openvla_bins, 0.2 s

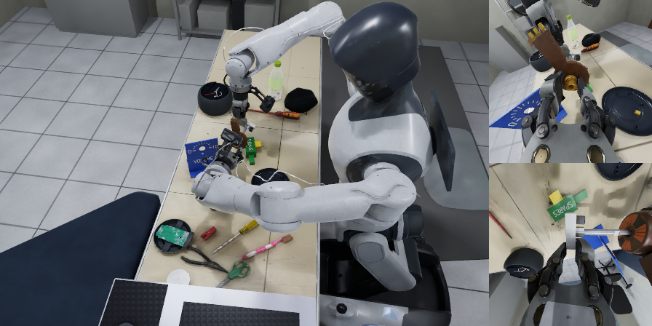R -12 -162 1389, 2 72 69, -34 66 -67, 17. L -29 -69 1298, 32 -62 72, 90 44 -2, 24. Camera 1122, 1 -65 -76

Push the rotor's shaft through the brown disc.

126 132 122 130 126 129 0 128 128 128 128 128 128 0
